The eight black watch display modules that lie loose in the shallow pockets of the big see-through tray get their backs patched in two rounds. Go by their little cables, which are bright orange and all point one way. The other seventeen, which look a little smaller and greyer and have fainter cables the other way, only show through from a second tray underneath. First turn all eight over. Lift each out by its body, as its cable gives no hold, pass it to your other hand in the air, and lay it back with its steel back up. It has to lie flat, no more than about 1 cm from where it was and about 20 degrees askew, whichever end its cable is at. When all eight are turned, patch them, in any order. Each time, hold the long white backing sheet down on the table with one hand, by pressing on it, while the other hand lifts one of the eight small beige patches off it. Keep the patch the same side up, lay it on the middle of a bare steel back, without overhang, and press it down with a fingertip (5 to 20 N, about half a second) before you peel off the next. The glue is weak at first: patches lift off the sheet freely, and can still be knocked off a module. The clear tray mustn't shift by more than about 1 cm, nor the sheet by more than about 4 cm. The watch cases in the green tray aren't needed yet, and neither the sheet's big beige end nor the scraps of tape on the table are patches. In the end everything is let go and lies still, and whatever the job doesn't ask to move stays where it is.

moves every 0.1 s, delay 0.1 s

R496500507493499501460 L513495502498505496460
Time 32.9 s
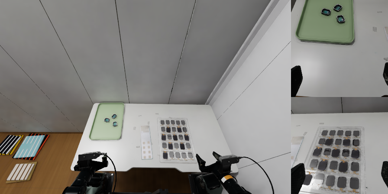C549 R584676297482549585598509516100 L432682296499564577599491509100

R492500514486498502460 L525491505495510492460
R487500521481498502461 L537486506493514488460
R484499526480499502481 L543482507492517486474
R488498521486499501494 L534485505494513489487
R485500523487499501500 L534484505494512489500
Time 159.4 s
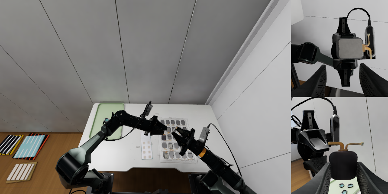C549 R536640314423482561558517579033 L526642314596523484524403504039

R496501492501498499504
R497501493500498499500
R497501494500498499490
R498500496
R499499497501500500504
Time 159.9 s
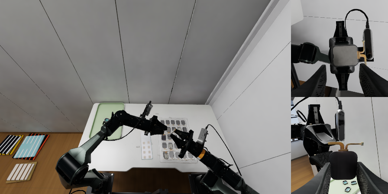C549 R534641312420484559556518581033 L526642314596523484524403504039

R500498498
R501498499501501500490
R502498500
R502498500501500499504
R501498500
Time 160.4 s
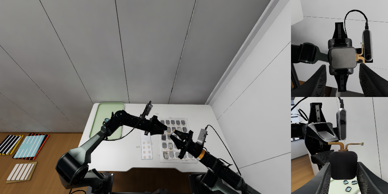C549 R534642311420484558556517581033 L526642314596523484524403504039

R501498499500500500490
R500496499
R501496500501500501504
R500497500
R500497499500500501490
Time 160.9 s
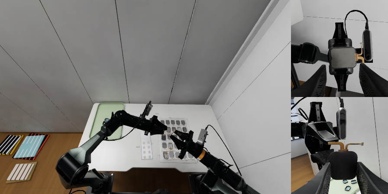C549 R534642311420485558556517581033 L526642314596523484524403504039

R500497499
R500498500501500500504
hold
R500501500499500500490
hold
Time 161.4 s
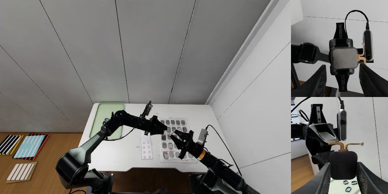C549 R534641311420484558556517581033 L526642314596523484524403504039

R500500500500500500504
L507500499500500500521
R500501501500500500490 L513500498500499500521
L511501500500499500510
R500500500500500500504 L513503501
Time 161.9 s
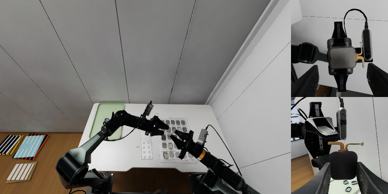C549 R534641311420484558556517581033 L527641313596523484524403502059

L514504501
R499500500500500500490 L515504500
L513504500
R500500500500500500504 L510504501
L509504501
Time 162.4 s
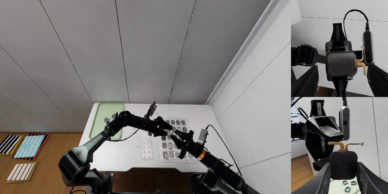C549 R534641311420484558556516581033 L531642313596523484524403502059

R500501500500500500490 L510504500
L511504500
R499501500500500500504 L510504500
R500501500 L507504501
R500501500500500500490 L505503501
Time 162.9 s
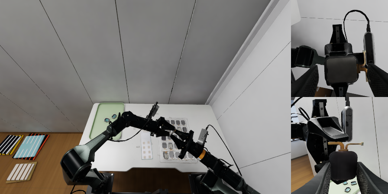C549 R534641311421484559556516581033 L534642313596523484524403502059

L504503501
R500501500500500500504 L503503500
L503503500
R500501500500500500490 L502503500
L502502500
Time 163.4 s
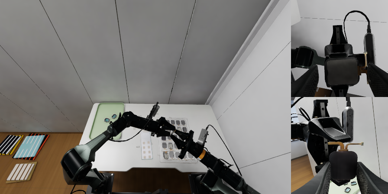C549 R534641311421484559556516581033 L535642313596523484524403503059

R499501500500500500504
hold
R500500500500500500490
hold
R499501500499499499504
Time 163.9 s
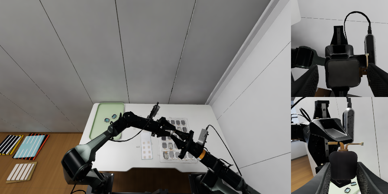C549 R534641311421483559556517581033 L535643313596523484524403504059

L500500500500500500475
R500500500500500500490 L500500500500500500475
R501498501 L500501500500500501487
R500500501501501499504 L500499500500500500493
L500499500500500500493
